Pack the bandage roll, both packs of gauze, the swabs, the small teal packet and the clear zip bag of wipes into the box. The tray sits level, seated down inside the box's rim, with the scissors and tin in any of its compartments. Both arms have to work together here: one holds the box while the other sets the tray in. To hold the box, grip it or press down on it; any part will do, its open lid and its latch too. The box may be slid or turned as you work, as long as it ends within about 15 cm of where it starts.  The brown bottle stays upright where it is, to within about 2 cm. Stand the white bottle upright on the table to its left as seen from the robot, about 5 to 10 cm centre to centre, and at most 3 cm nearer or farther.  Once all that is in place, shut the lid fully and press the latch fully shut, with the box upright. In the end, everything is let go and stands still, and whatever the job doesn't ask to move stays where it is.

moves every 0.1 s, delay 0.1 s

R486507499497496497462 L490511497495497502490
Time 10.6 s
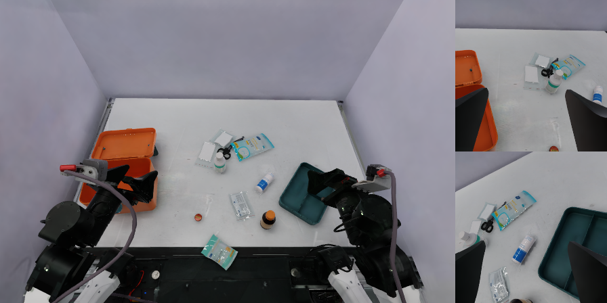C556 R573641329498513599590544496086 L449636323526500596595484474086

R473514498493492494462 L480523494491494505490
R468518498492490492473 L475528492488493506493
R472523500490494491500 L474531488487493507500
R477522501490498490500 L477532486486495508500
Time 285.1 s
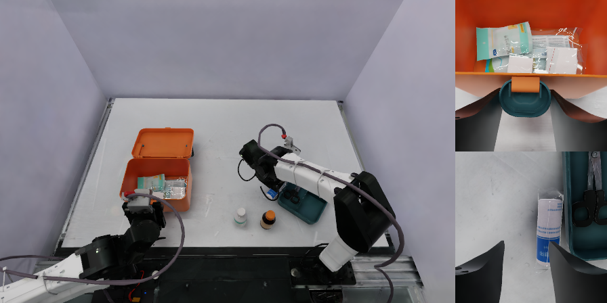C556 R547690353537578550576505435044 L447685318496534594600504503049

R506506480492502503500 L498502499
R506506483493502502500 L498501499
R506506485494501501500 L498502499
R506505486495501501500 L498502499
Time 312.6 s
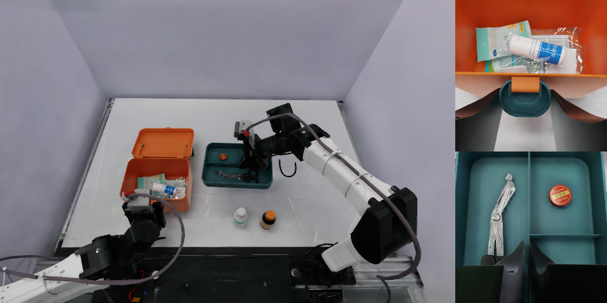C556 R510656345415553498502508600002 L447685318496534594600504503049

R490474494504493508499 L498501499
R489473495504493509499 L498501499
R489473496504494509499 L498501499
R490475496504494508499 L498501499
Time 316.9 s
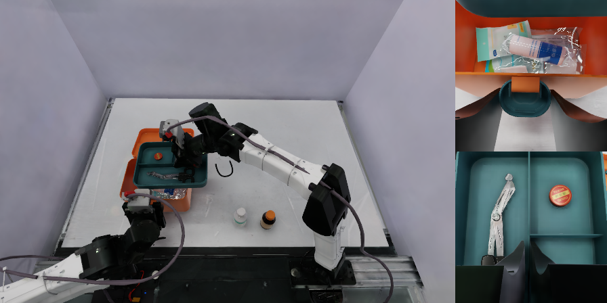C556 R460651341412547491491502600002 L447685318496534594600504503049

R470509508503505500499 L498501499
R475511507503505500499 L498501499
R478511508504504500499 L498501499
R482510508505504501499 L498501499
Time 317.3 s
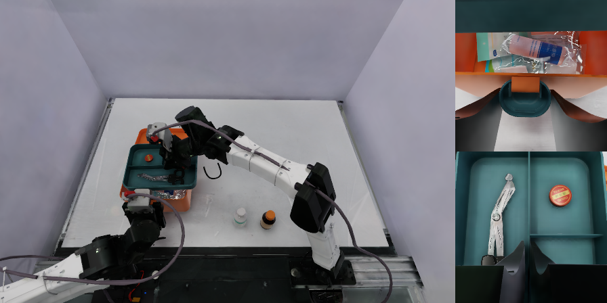C556 R452655340413549492491501600002 L447685318496534594600504503049

R484509509506504502499 L498501499
R486506508506504502499 L498501499
R487508508505504502499 L498501499
R489513507505504501499 L498501499
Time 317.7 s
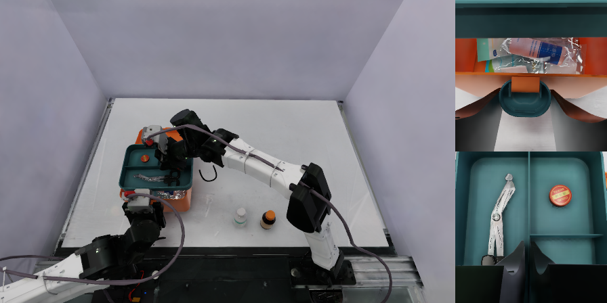C556 R449655340412547494492497600002 L447685318496534594600504503049

R490517506504503500499 L498501499
R491519506503503499499 L498501499
R492520505503503498499 L498501499
R493521505503503498499 L498501499
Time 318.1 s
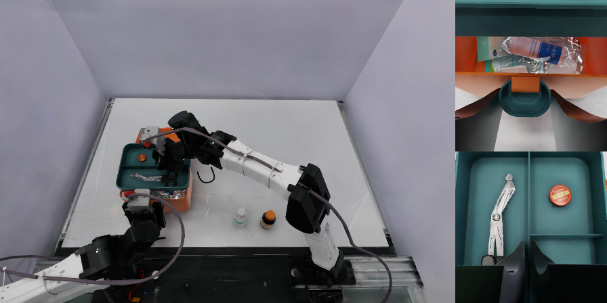C556 R447655340412546496492494600002 L447685318496534594600504503049

R494518505503503499499 L498502499
R495516505503503499499 L498501499
R496515506502503499499 L498501499
R496513506502503499499 L498501499
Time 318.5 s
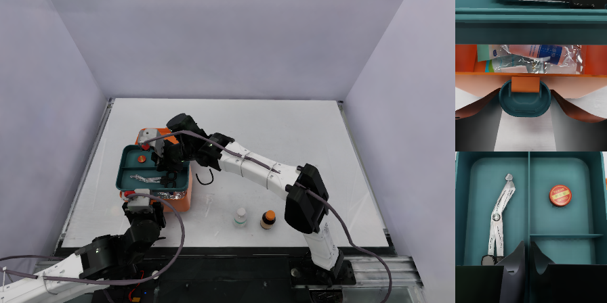C556 R446657340412547497493494600002 L447685318496534594600504503049

R496513505502502499499 L498501499
R496513505502502499499 L498501499
R497513505 L498501499
R498511503 L498501499
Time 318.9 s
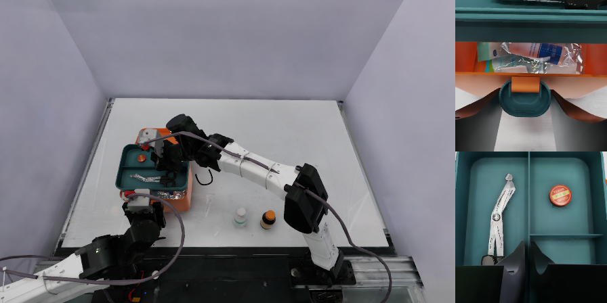C556 R446658341412547498494493600002 L447685318496534594600504503049

R500505502 L498502499
L498501499
R500496500 L498501499
R500496499 L498501499
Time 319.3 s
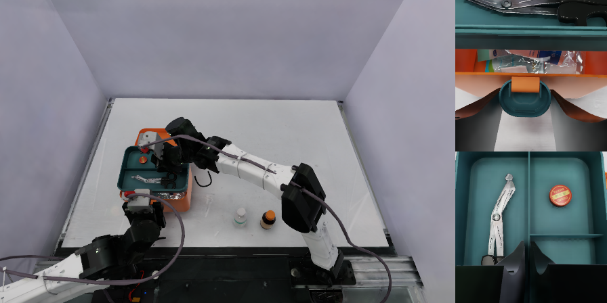C556 R445661342412548499495492600002 L447685318496534594600504503049

R500496499 L498501499
R500497499 L498501499
R501497499 L498501499
R501497499 L498501499
R501497499 L498501499
R501497499 L498501499
R500497499 L498501499
R501497499 L498501499
R500497499 L498501499
R500497499 L498501499
R500497499 L498501499
R500497499 L498501499
R501497499 L498501499
R500499496500501496499 L498501499
R499501492500502491499 L498501499
R498506493500502492499 L498501499
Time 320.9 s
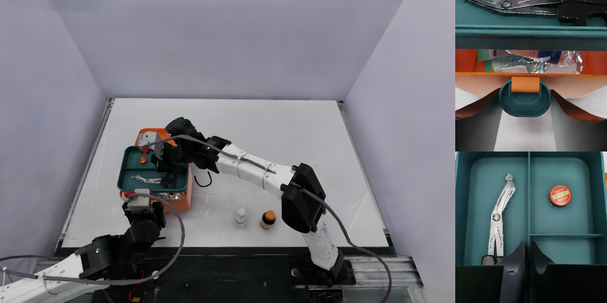C556 R445661341413550499495493600002 L447685318496534594600504503049

R497511497501502494499 L498501499
R501527502500502495499 L498501499
R503536506499503495499 L498501499
R503534507499503495499 L498501499
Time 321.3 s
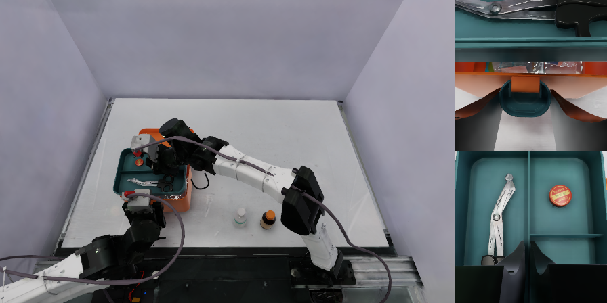C556 R444659338414551499494491599002 L447685318496534594600504503049

R502525508500502497499 L498501499
R499514509 L498501499
R499513509 L498501499
R499514507 L498501499
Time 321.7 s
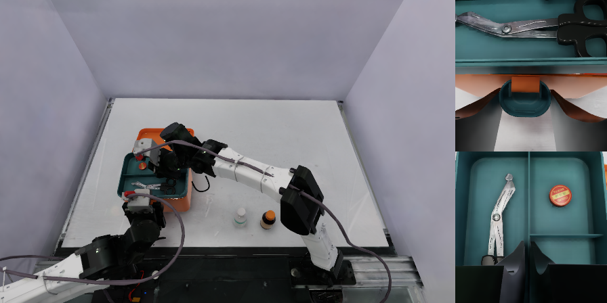C556 R445663337415553499494492600002 L447685318496534594600504503049

R499515507 L498501499
R496515503 L498501499
R493514499 L498501499
R490510496 L498501499
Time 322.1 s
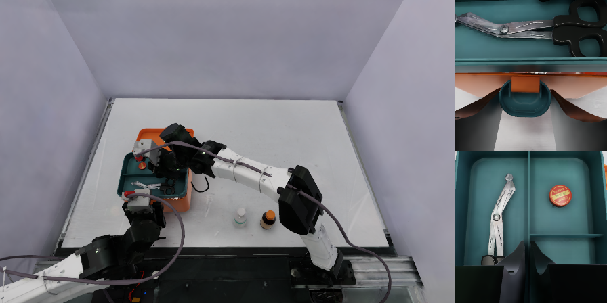C556 R444666339416554500494492600002 L447685318496534594600504503049

R489504494 L498501499
R488501493499501502499 L498501499
R489497494499501504499 L498501499
R491497494498500507499 L498501499
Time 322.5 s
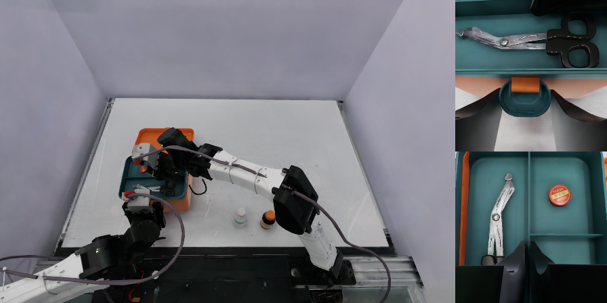C556 R443669338417555501495491600002 L447685318496534594600504503049

R491500495498500509499 L498501499
R492501495496499509499 L498501499
R493495494494499509499 L498501499
R494494494492499507499 L498501499
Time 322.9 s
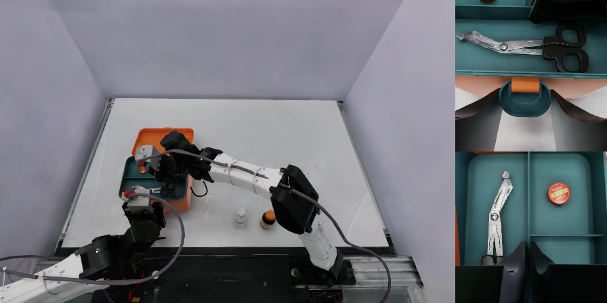C556 R443673339415553501496493600002 L447685318496534594600504503049

R495494494490499506499 L498501499
R495496495490498505499 L498501499
R496498496490498505499 L498501499
R496501495491498505499 L498501499
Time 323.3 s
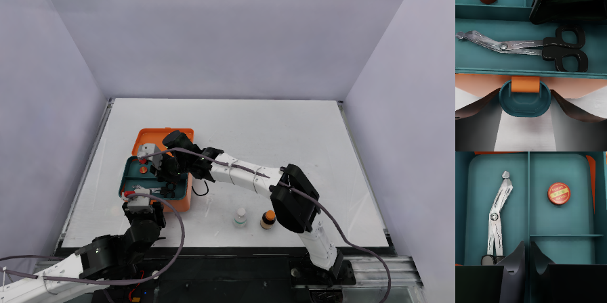C556 R443673339414551499497497600002 L447685318496534594600504503049

R497503496493498504499 L498501499
R497503496494498504499 L498501499
R498504497495498503499 L498501499
R499507498496498503499 L498501499
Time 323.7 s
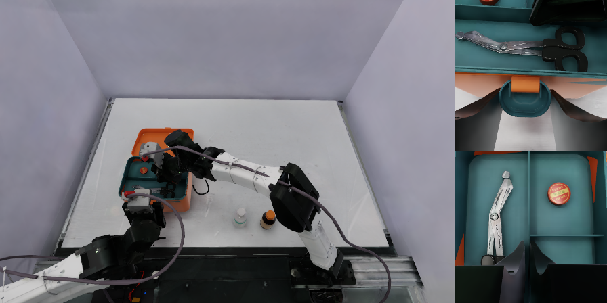C556 R443673339413549497497501600002 L447685318496534594600504503049

R500509499497498502499 L498501499
R500509499497498502499 L498501499
R500509499 L498501499
R500509498 L498501499
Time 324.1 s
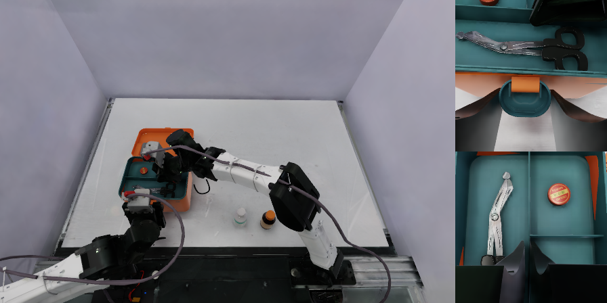C556 R443674340412547495496502600002 L447685318496534594600504503049

R500509498 L498501499
R500509498 L498501499
R500509498 L498501499
R500509498 L498501499
R500509498 L498501499
R500509498 L498501499
R500509498498499499521 L498501499
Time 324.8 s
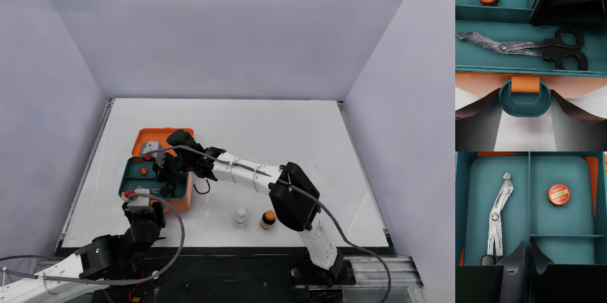C556 R443674340412547495496503600002 L447685318496534594600504503049

R500509498498499499521 L498501499
R501509498498499499518 L498501499
R503511497497499498500 L498501499
R504512497497500497500 L498501499
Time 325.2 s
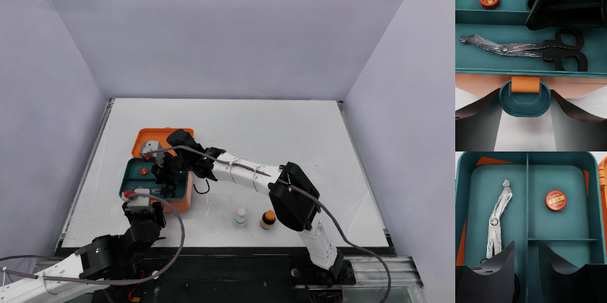C556 R442674340411545495495502600022 L447685318496534594600504503049

R503508498497500497500 L498501499
R503504499 L498501499
R502480501498501499540 L498501499
R502458503497501499540 L498501499
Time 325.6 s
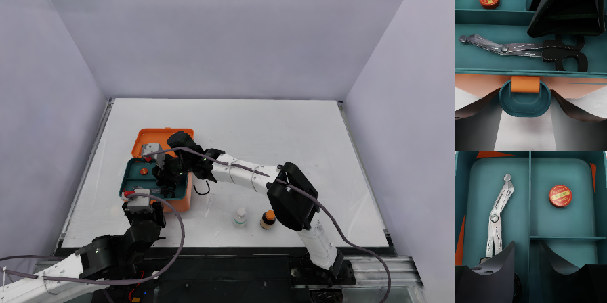C556 R443675339411546493494503600033 L447685318496534594600504503049

R505442508491504501540 L498501499
R507432513486507505526 L498501499
R519451522479511506521 L498501499
R528471529474512505510 L498501499
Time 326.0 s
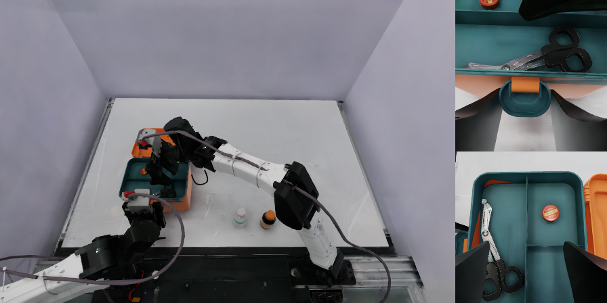C556 R443659343409542493497510599085 L447685318496534594600504503049

R532485533472513506500 L498501499
R531486534472512508500 L498501499
R527491532473511509500 L498501499
R525496530473510510500 L498501499
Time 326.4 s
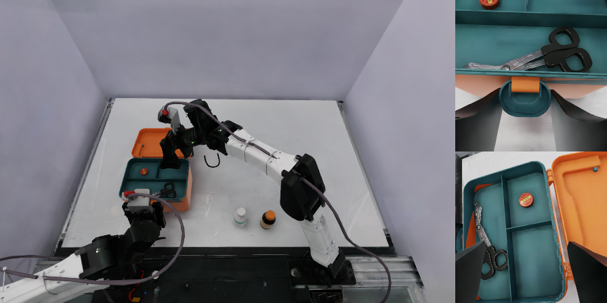C556 R452657356407537496509533594085 L447685318496534594600504503049

R523503530474510510500 L498501499
R523508531474510510500 L498501499
R522510532474511511500 L498501499
R522508533475511511500 L498501499
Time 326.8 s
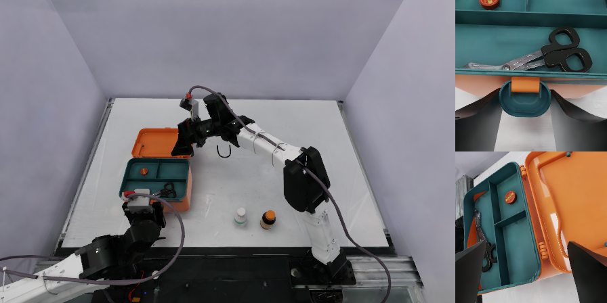C556 R461660368405530499516556581085 L447685318496534594600504503049

R522506534475511512500 L498501499
R522504535476510512500 L498501499
R523505535476510512500 L498501499
R523506534476510511500 L498501499
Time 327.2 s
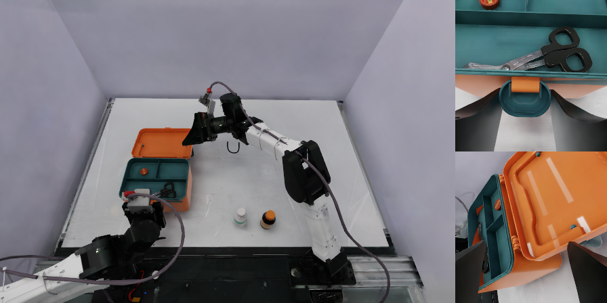C556 R470667382402521505520578560085 L447685318496534594600504503049

R523508533476511511500 L498501499
R522509532475511511500 L498501499
R518515527475511511500 L498501499
R515520523475512511500 L498501499
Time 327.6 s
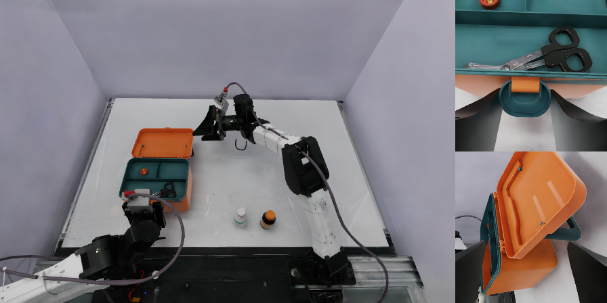C556 R477673392402515511519590540085 L447685318496534594600504503049

R503521514479510509500 L498501499
R492518508483508508500 L498501499
R481507506491506506500 L498501499
R476499505497505505500 L498501499
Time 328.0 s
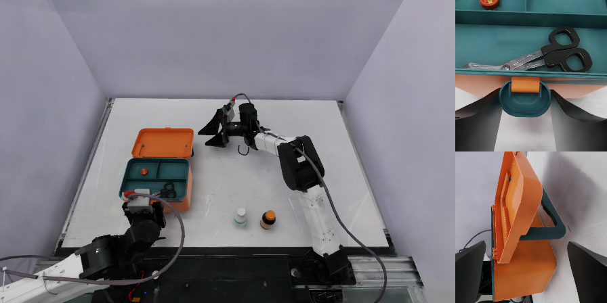C556 R480683396402513516515597517085 L447685318496534594600504503049

R478493504500504503500 L498501499
R476489504502503503500 L498501499
R478486508504503503500 L498501499
R480484511505503503500 L498501499
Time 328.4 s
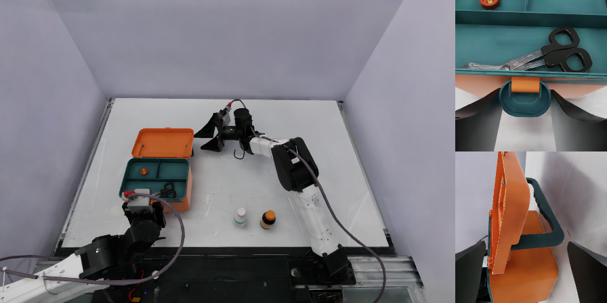C556 R476687395402512517514598511085 L447685318496534594600504503049

R483486510504503502500 L498501499
R484488508503503501500 L498501499
R484489507503503501500 L498501499
R484490506502503501500 L498501499
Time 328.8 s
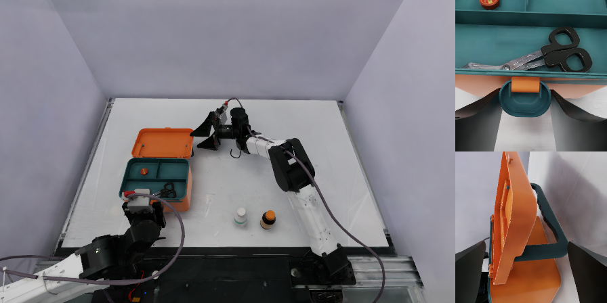C556 R472686396402511517513598513085 L447685318496534594600504503049

R484492506502503501500 L498501499
R486492506501503501500 L498501499
R488491506501503501500 L498501499
R491490506501503501500 L498501499
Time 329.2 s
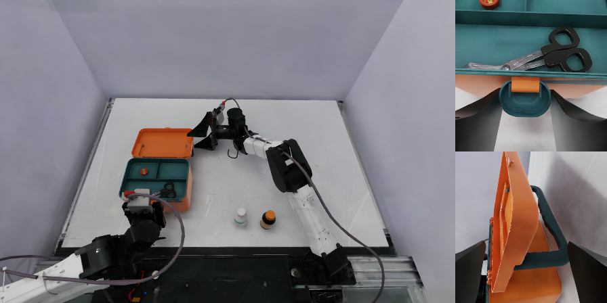C556 R469687396402510517513598514085 L447685318496534594600504503049

R493489506502503501500 L498501499
R493489506502503501500 L498501499
R493489506502503501500 L498501499
R493489506502503501500 L498501499
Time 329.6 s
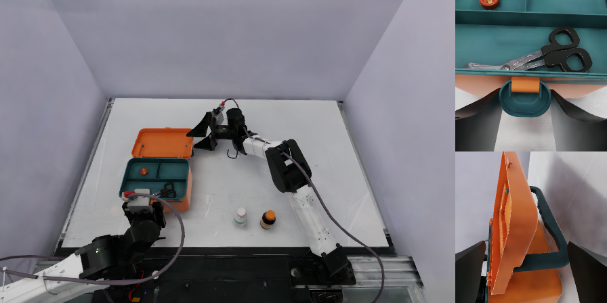C556 R469687396402511518513598513085 L447685318496534594600504503049

R494490505502502501500 L498501499
R496493503 L498501499
R498497501 L498501499
R500501501 L498501499
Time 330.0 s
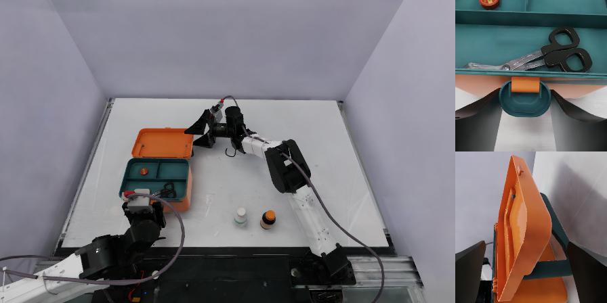C556 R467684397402509519512598515085 L447685318496534594600504503049

R501501500 L498501499
L498501499
L498501499
R501492501507499498484 L498501499
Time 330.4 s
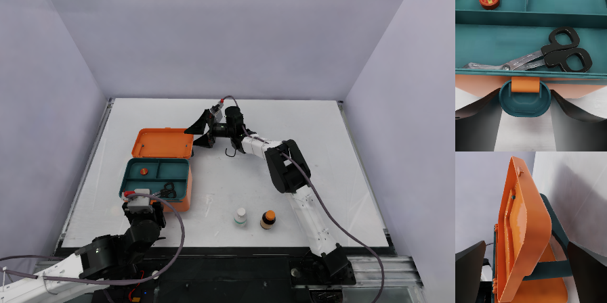C556 R467684397402509520512598515085 L447685318496534594600504503049

R501484503514498497484 L498501499
R501473504522497496489 L498501499
R500462504529496495500 L498501499
R501453501533495495480 L498501499
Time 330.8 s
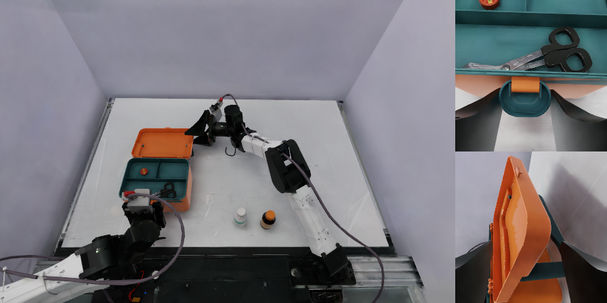C556 R467684398402511519515596522070 L447685318496534594600504503049

R501443498535495495480 L498501499
R500434492537495496485 L498501499
R500429489539494497500 L498501499
R499430483539493497500 L498501499
